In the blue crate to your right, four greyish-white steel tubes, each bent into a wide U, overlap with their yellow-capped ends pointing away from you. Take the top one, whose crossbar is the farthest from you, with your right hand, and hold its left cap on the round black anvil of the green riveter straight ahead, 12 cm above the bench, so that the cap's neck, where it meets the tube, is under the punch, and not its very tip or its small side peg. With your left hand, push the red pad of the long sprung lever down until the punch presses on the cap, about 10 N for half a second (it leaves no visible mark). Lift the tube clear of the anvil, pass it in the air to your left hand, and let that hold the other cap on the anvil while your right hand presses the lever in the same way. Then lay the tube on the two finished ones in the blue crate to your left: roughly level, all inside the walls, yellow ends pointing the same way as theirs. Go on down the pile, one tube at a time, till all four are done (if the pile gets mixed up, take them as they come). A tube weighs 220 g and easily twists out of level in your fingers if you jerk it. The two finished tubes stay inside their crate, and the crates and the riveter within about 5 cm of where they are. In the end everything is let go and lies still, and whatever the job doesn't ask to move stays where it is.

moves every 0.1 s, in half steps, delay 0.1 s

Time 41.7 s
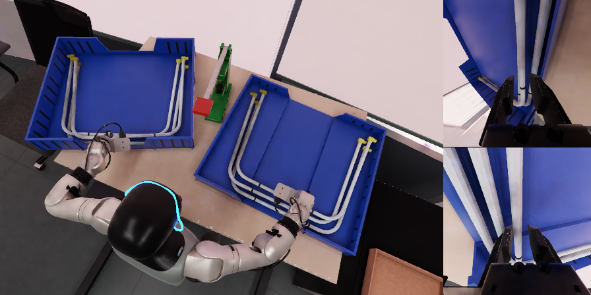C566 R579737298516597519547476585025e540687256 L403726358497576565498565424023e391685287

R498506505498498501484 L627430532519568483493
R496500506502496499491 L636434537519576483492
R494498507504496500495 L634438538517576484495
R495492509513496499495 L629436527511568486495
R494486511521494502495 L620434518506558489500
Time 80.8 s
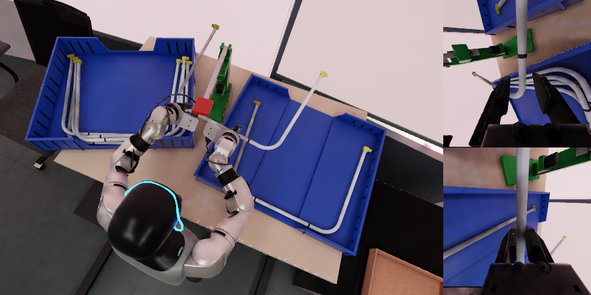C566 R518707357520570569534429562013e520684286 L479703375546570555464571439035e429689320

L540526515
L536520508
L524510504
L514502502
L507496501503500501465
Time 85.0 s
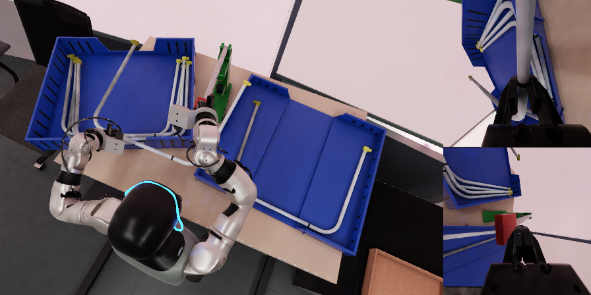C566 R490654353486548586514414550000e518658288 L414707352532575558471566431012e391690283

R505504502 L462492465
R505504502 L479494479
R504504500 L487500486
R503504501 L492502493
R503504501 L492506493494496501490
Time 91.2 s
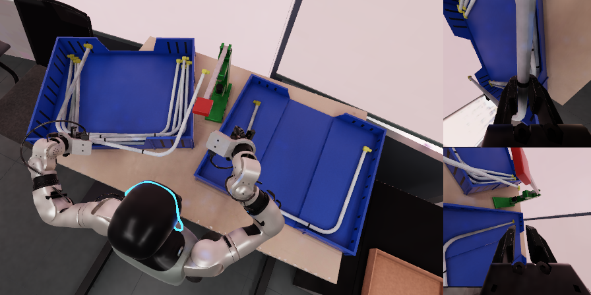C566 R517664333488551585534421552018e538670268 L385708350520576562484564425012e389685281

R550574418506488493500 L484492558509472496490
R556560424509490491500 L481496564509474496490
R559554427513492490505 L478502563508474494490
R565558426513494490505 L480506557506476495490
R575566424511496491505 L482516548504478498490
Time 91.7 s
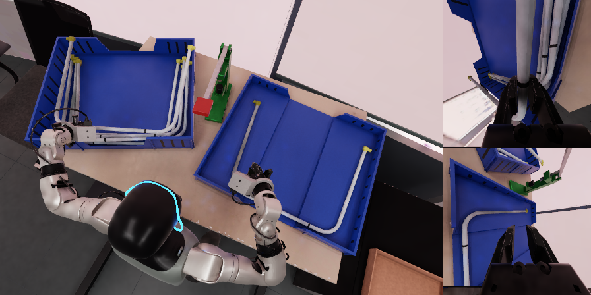C566 R531687314486554583531423555021e539688240 L383709362512574566498567426012e390685288

R584574420508496488500 L484520542504482500490
R585586415505496487500 L485528531503486503490
R584594414503496488500 L487532526502490505490
R580600415498498490500 L491538519502492505490
R579602418494500492500 L494544516502494505490
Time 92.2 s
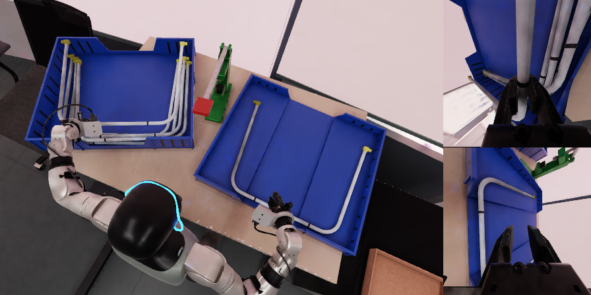C566 R551706296490552585527419552024e529699225 L382717368505575566503566425012e393686294

R569596429483508492500 L494546511501494506490
R560590440473516493500 L493542514502496505490
R549572458465524490500 L494536516504496505490
R544560471462528489500 L493534514505496502490
R532540483470524492500 L495526513505496502490
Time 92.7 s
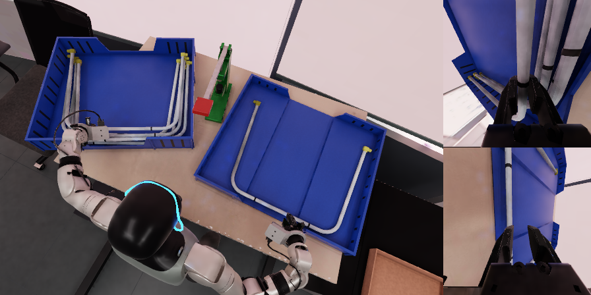C566 R566725283503565576529427562024e529699225 L382729369502577564501564423012e396689297

R520530486478516495500 L494522511
R505518491488506499500 L493516508
R496510495494502501500 L493512503
R493504499 L492508501
R491502500 L494506501
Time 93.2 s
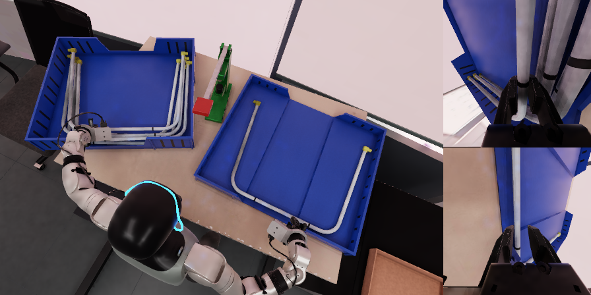C566 R570730281513573567534433566024e528700225 L382732371502575566501566425012e398690299

R491504500 L493506499
R491502500 L495504498
R493504499 L496504500
R496502500 L496504500
L495504498
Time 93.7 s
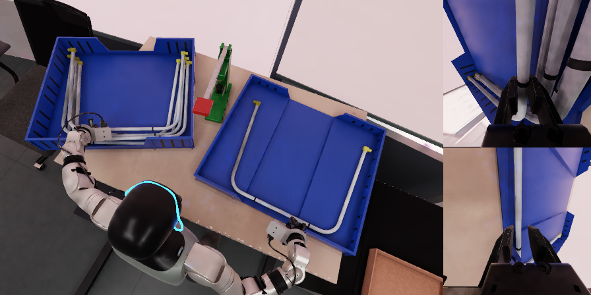C566 R570730281512574566534434567024e528700225 L382732371501575566501566425012e398690300

L497504497
L497504499
L497504499
R500504504 L497504497
R501510508
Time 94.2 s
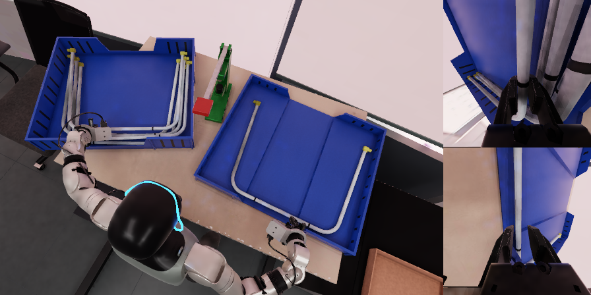C566 R569730281512574566534434567024e528700225 L382733371501575566501566425012e398690300

R503520516501500497500 L498500496500500500514
R505528522 L498500496500500500512
R506532523 L503486488500500500508
R506530523 L506474475
R504528518 L517450466501504497500
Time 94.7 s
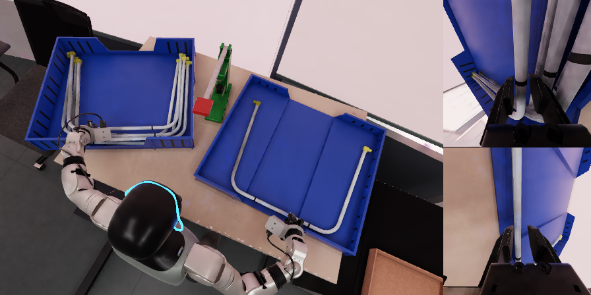C566 R570734285513573567533433566024e528702228 L381732370499575566501566425022e397690297

R504522514 L528436461501506497500
R501516508 L559420480509520491500
R502510505 L583410499515534489500
R502506504499498498476 L615404527524554485494
R498508501497498499476 L637408541526568486494
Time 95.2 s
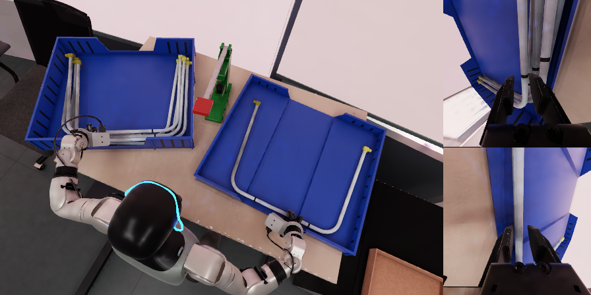C566 R571738287513573567534433567018e529702231 L389721362509576565495565425021e392689288

R501504502499498498488 L652412549526578484493
R501504502499498498488 L652420545524580485495
R499502503499498498488 L646422530518572487494
R498502501 L640422518515562489500
R498492501 L632412501511546495500
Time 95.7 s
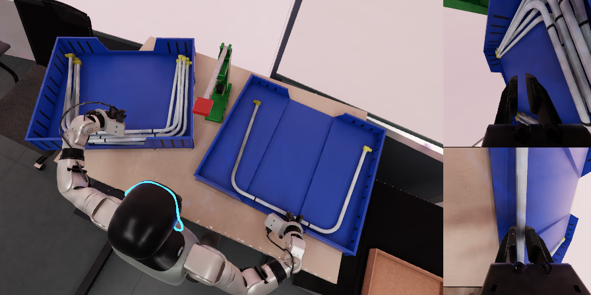C566 R571738287513573567533433567013e529702231 L422703372552560560468579448010e397684301

R496480500 L626402491507532497500
R487456501 L624390483506522499500
R485434505 L625380480507518497500
R478410514 L622382478505514498500
R476392524508500499490 L621388476504512498500
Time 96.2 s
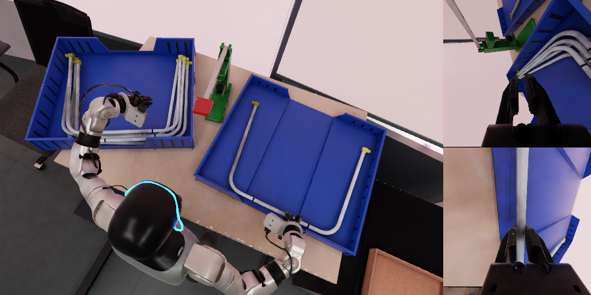C566 R568733286511577563533437570013e528702229 L450680371566556551460583461009e406678312

R473382537510500498490 L617392477504512500500
R469386543507498497490 L614396479505510502500e580430540
R459402545507496497490 L602414478507516501491e569432526
R452418539505494498490e525466502 L591434474508522503491
R447448513504494498490e513468476 L577470463514536502500
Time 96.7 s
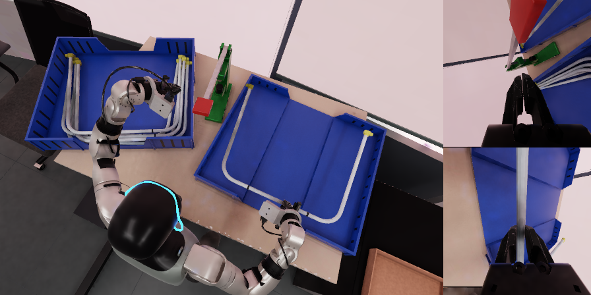C566 R560712293510575565531435570013e530700230 L477656365572553545457585469000e421667321

R443466491504492498490 L566484452522546501500
R450480483507492501490 L552494450526550499500
R467476484510494498490 L547494448525548497500
R485482491507498497490e494478468 L531492462520536495500
R497486497507500497490e502470471 L520486471515524495500
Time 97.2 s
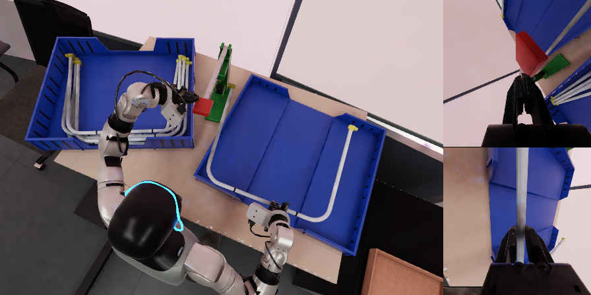C566 R549709290505576565528437572013e530697224 L489658357581552527448585493000e427666323

R504486505507500497490 L511480482510514493500e495488498
R504484509510502498490 L508480488506508495500e495488498
R508486507506502495490 L507482490505506496500
R507486506506502495490 L507478490506506493500
R506490504505502496490 L505478491506506493500
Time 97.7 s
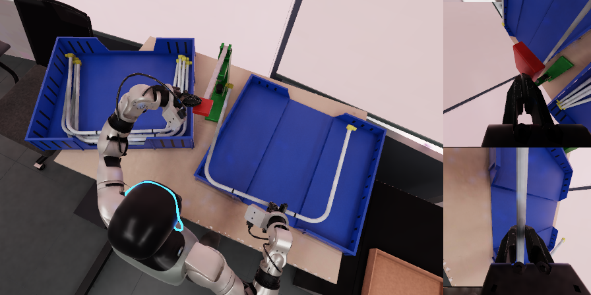C566 R548708290505575566528436571013e530693221 L490658355583551524448585499000e427666323

R505492502 L505478491506504495500
R503496501 L503482492505504496500
L502488495
L501492497
L500494500
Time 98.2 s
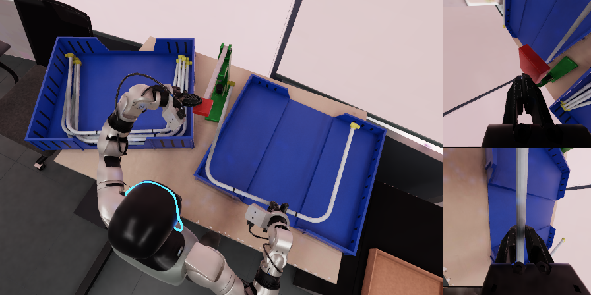C566 R549707290506574567527434570013e530693221 L491656354584548523450587502000e427665323

hold
hold
hold
hold
R495502502
R488502503
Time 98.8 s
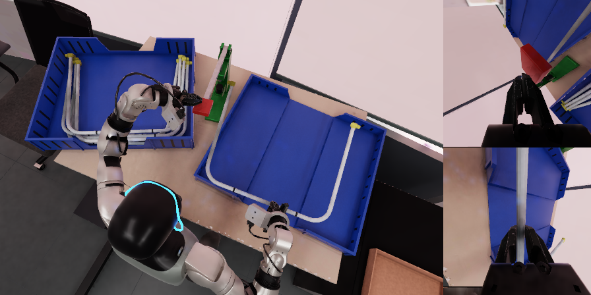C566 R549707290507574567527434570013e530693221 L491656354585548523450587502000e427665323

R475504507
R462506508e499492494
R452510511e499492494 L502502499
R449514512 L502506499
R455516512 L501524497
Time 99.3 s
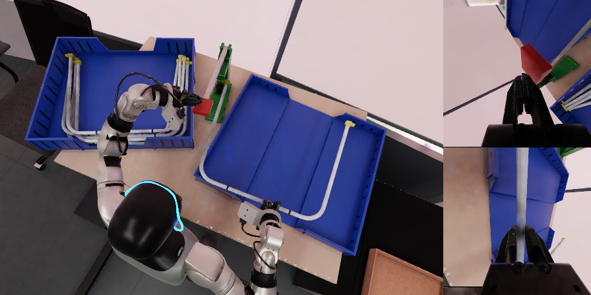C566 R542707292507574567527434570013e530692220 L491656354585548523450587502000e426666322

R465520509 L503542497
R479520503 L499568494
R487520501 L498584490503500501500
R496516500 L496598491
R497512499 L497598493
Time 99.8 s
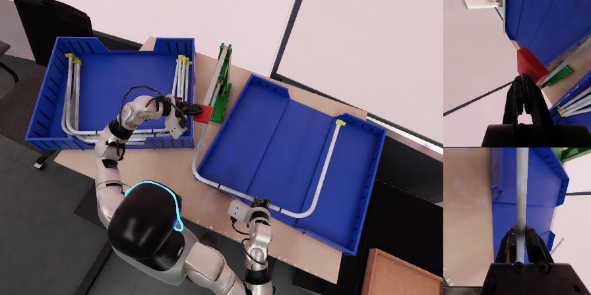C566 R536710294507574567526434570013e530693221 L492669352585547521451587501000e422673321

R499508498 L499590498
R499508498 L498582501
R499508498 L500570504
R499508498 L500564504
R499504498 L500548504
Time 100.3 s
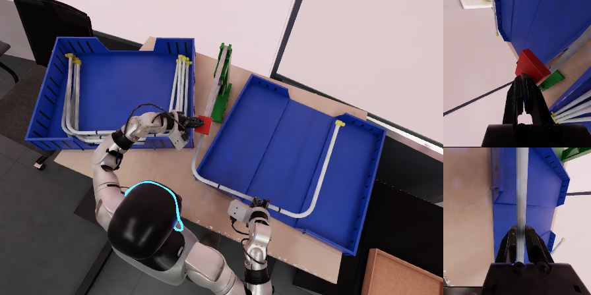C566 R536711294507574567527434570013e530693221 L492685352587545522454589503000e418682319

R501504497 L494552505497500508500
R499504498 L491550504494498511500
L488548503493498514500
L488546503494496516500
L486546504494496516500
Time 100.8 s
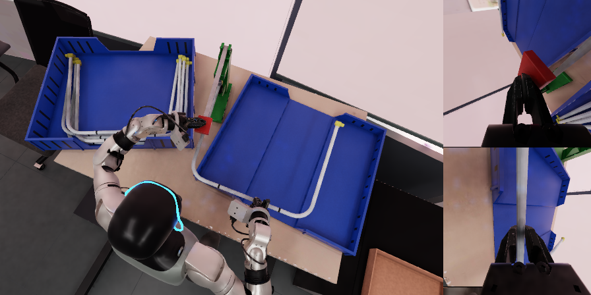C566 R536711294507573567527434570013e530694220 L493685352589540521458591506000e418683318

L486546504494496516500
L486546502494496516500
L486546504494496516500
L486546504494496516500
L486546502494496516500
L486546502494496516500
L487532501494496516500
L486518502494496516500
R499498498 L486482502494496516500
L486446502495496513500
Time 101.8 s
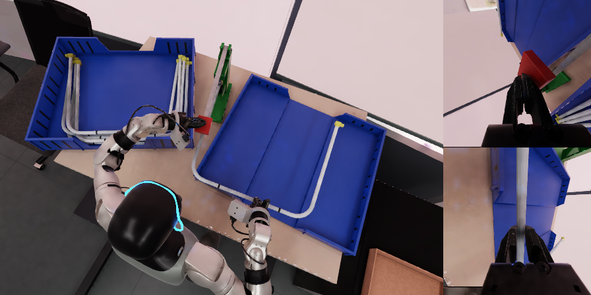C566 R536711294507574567528434570013e530694221 L493685352588543521455589505000e419681319

R496492502 L491402504496496506500
R493486503 L490382507495496502500
R482482508 L479384507499500503500
R472482511 L468394506502504505500
R470484527505496498490 L442420498514514507514
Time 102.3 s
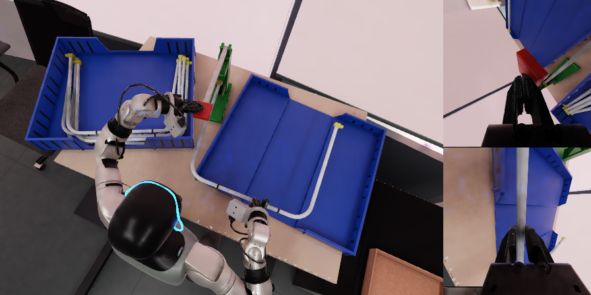C566 R534710294507575566529436571013e531693222 L491660352586545522452588507000e423669322

R477486537507496497490 L422440494523520507514
R492488559510494498490 L425488508527518512520
R499494571510494498490 L437520522529512515511
R509498588512496497490 L462572552524496524510
R513502597510498498490 L479606575520484528505
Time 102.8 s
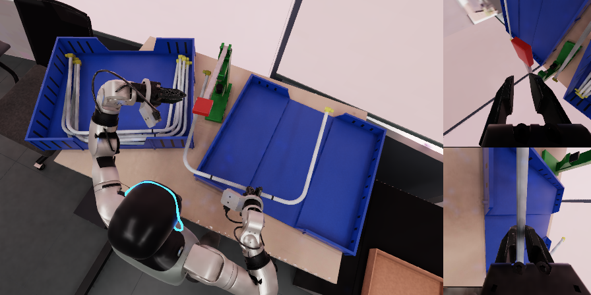C566 R530708305504572569523432570013e536693233 L478652354585547522448581528024e422662321

R506500605508502499490 L493624587517474532507
R497498605505506498490 L496624588514472531506
R482496605505512496490 L490604575506466523505
R472496603502516495490 L484586562499460516500
R467492605502520495490 L478556539489454505500
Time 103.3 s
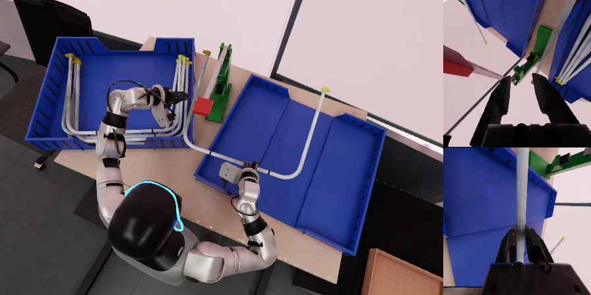C566 R528708327505570571525430567013e536693256 L476678371569561540428567521034e424670322

R467486607502522495490 L478534519483452497500
R471484601504522494490 L475520507478450490500
R477482594504520494490 L477514502476448487500
R485480579506516493490 L477512502476450487500
R491474568507512492490 L476514500476454487500e489510494
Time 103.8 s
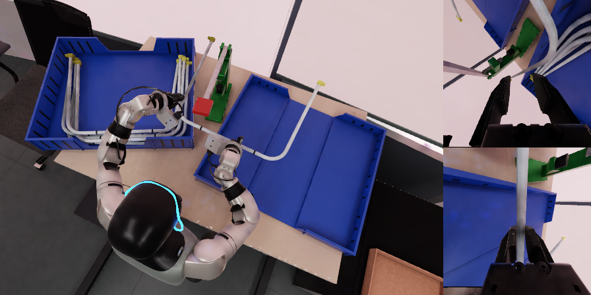C566 R518709348514573567533433566013e525691279 L471686375552567553429568484034e421678321

R497472547510508493490 L480510500482464490500e489502496
R496472535511504495490 L484514499487474495500
R497472523511500495490 L491512500493486499500
R496468520511498495490 L494508501496494502500
R495464518512498497490 L496504500
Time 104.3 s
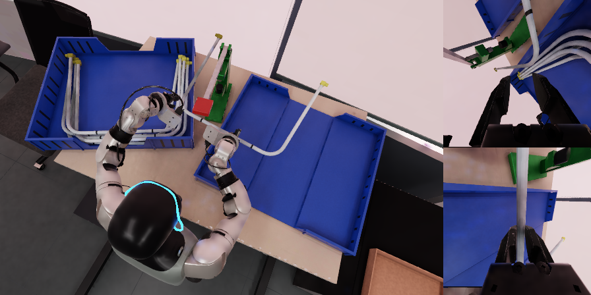C566 R518710354519574565536433565013e519688285 L468688375545570556439570462034e420680320

R495464518512498497490 L497504499
R494466516512498497490
R494466516512496497490
R495472513510498498490
R494484507505498498490
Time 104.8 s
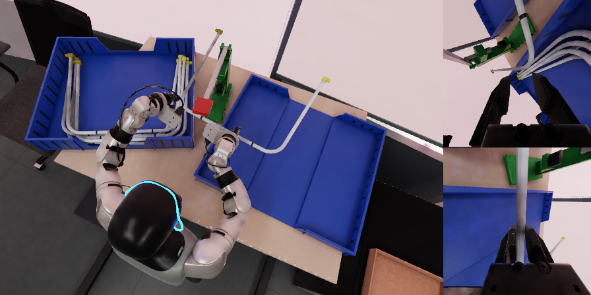C566 R517707356520571567535431563013e519687285 L468688375545570555439569462034e420680320

R497492503
hold
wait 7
L507510506498496496500
L515520509495492494500
L528538509489482485500
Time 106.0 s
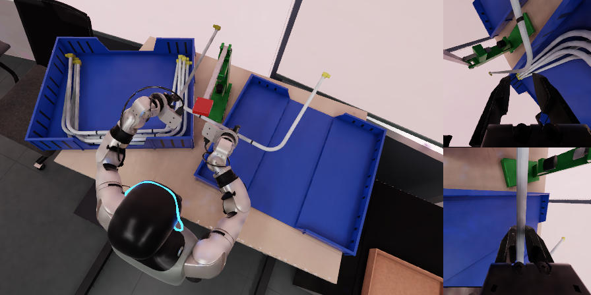C566 R517706356520570569534429562013e519687286 L468689375544570556440569461034e421681320

L536550508485474481500
L536548497483468477500
L531538486485468476500
L531536495490476483500
L535538508494484487500
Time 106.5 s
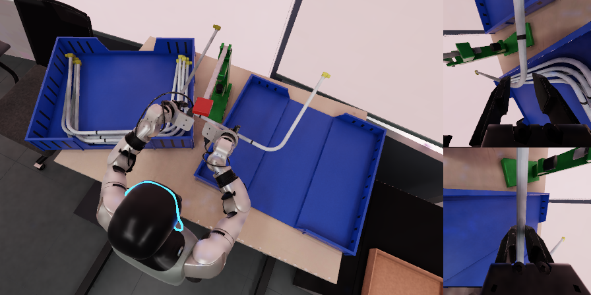C566 R517706356520570569534429562013e519687286 L476700374544571555459570442034e427688320

L541540517498492495500
L544536519
L543524513
L540520506
L529510502
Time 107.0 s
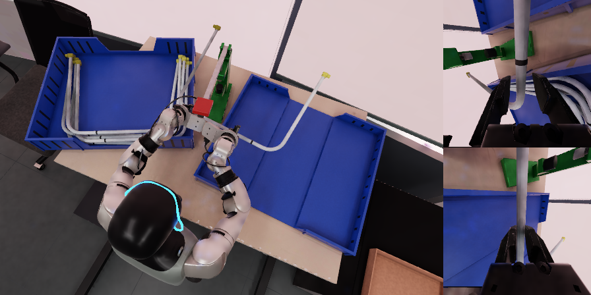C566 R517706356520570569534429562013e519687286 L484708377544571555466570437034e435690319

L520502500
L511496499503500501466
L511494499504502500466
L511492499504502498481
L512496497502504499489
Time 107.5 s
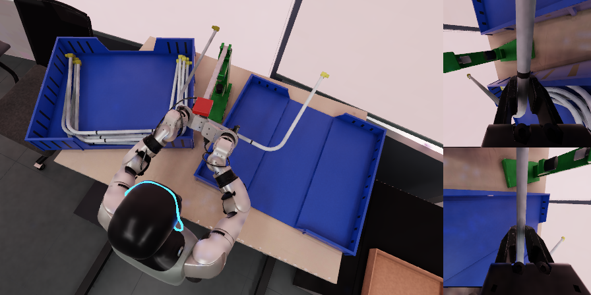C566 R516706356519570569534430563013e519687286 L486710377543571556466570437012e437690319

L512496497502504499489
L509496496500504500489
L507496497
L507498497
R500500500500500500517 L507498497
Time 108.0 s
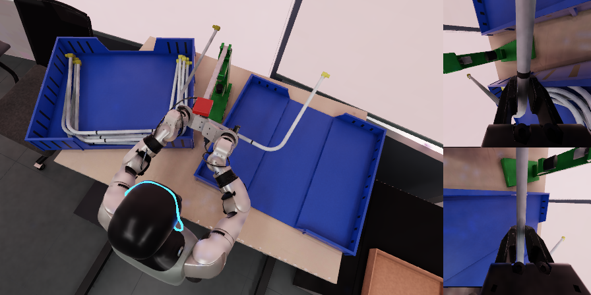C566 R517706356520570569534429562013e519687286 L486709377543571557466570438012e437690319

R500500500500500500517 L505498496
R500502500500500500513 L504498498
R498504496 L501494502
R498506496 L499494503
R498506496 L499496503
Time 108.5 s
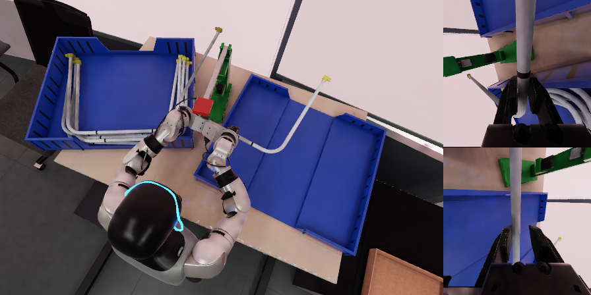C566 R517705357520569570534428561029e519687286 L487710376543571555464570438012e438690319

R501506497 L499496503
R499498489 L497496503
R496490482 L497498503
R493468459498498501500 L497498503
R493450442501494502500 L495498502
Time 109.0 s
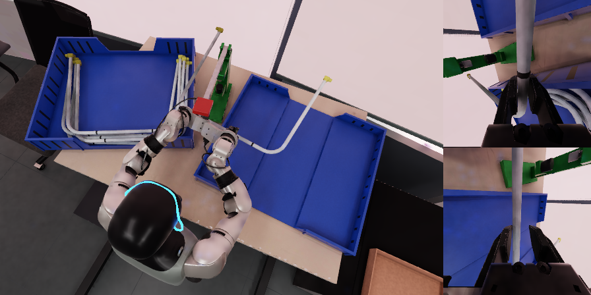C566 R516703355520569569534429561029e520686285 L487710376544571555464570438012e437690319

R501428429510482502500 L479498498
R504418426517472503500 L465498492500496500490
R496404449520464506500 L442498484
R481392473521460508500e542458466 L428494478498496501490
R458382510518468510479e510434507 L405490471498496501490
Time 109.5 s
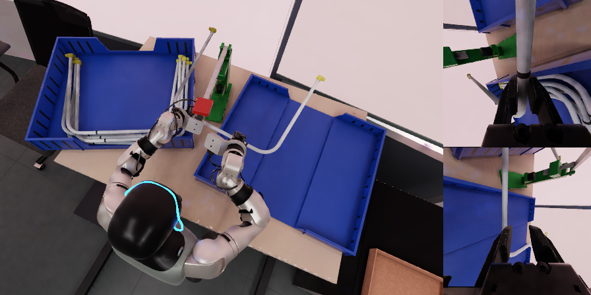C566 R518685342508561579524422558029e531681278 L479710375542572556465570437012e430692318

R441378534514476511479 L392488466500496500490
R426390549508482512487 L382486464500496500490
R435400551503488512500 L381482462499496498490e395484449
R438432542501492508496 L385480465499496498490e403474441
R437462535500492504500 L388482465501496497490
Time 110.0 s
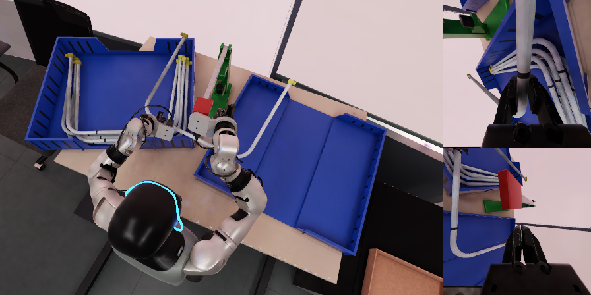C566 R502655350490549587518415550001e525665285 L452710367536574556466567434012e409693309

R446498522e469476514 L394482469500496496490
R455516512497496499500e480486509 L392478475503494497490
R473524503 L393474476503494497490
R486518502 L387476474504494498490
R494512501 L391476468504492500490
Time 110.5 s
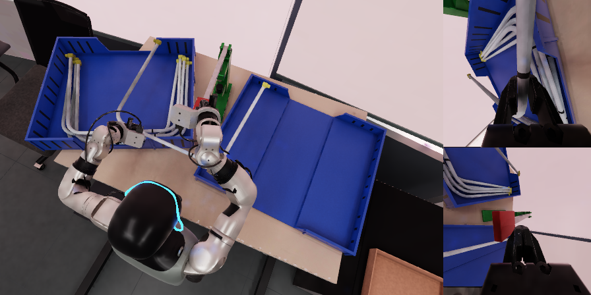C566 R491653353486548587515414550000e519660288 L428709359534576556468565431012e394689294

R498508501 L394480460503490501490
R501506502 L411482459502492499490
R501506502 L422486459500492500490
R501506502 L444488464500494500490
R503506501 L460492465
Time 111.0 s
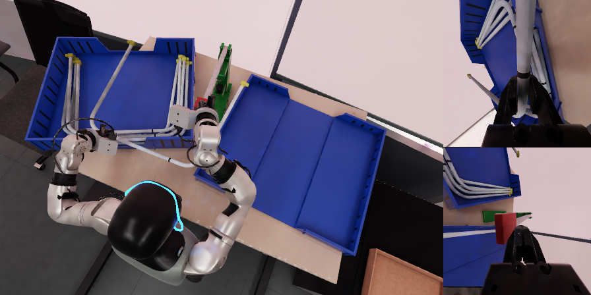C566 R490654353486548587514414550000e518660289 L409706351531575559471566431012e390689282

R503506501 L477496478e491488476
R503504501 L485500487e493486484
R503502501 L490502493
L494502496
L491504495
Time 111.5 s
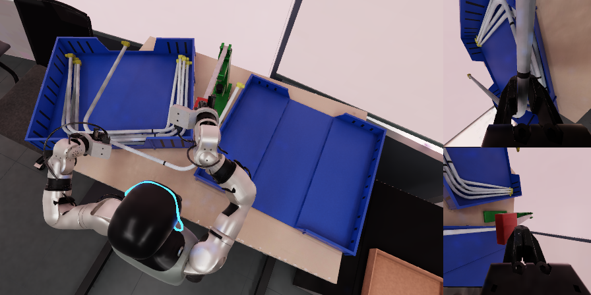C566 R491654353486549586515415550000e518660289 L406705348531574560471567432012e389689278

L491504495
L492504497
L495502498
hold
hold
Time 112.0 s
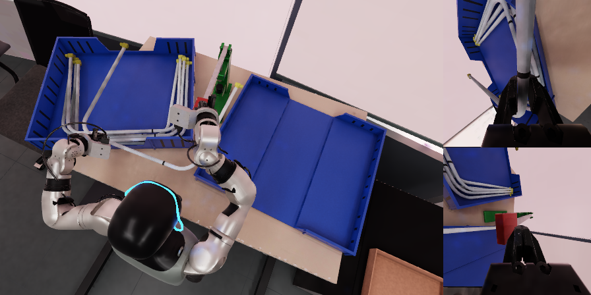C566 R491654353486549586515415551000e518660289 L405705347531575559472566430012e389688278

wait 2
L502504499
L502508499500498500490
L498514501
L492520501
L476520504498498501490
L464516508
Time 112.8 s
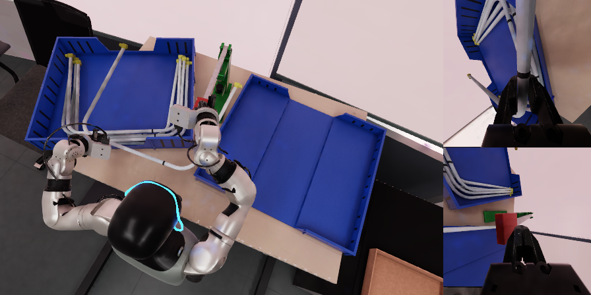C566 R491654353486549586515415551000e518660289 L404707348530575559473566430012e389688278

L452512511
R500502500 L449506512
R501512502 L450508512
R501522502 L458510510
R500544500 L472514506
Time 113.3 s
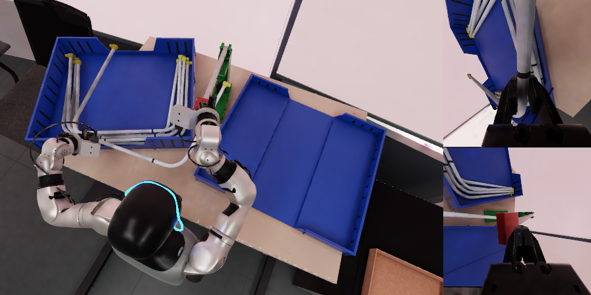C566 R491656354486550586516416552000e519661288 L394709350529575559474566429012e389686280

R498564496 L484518503
R499584492 L494516501
R498592490e517558490 L498512501
R497592493e514560487 L502508499
R496592495 L502506499
